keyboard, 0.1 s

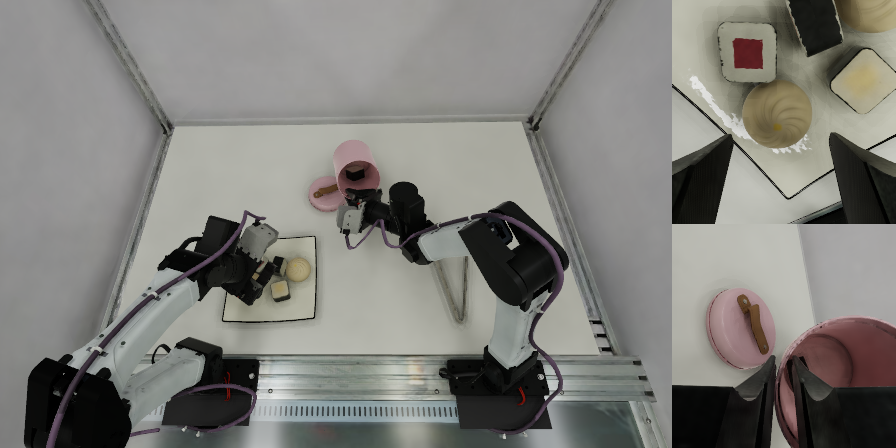R 10 740 506, -83 18 52, 15 -84 53, 11. L -229 784 300, 21 91 35, 81 4 -59, 77. Camera 846, -2 87 50, 100 3 0

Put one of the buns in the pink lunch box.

R> x11 L> a1 f6 x1
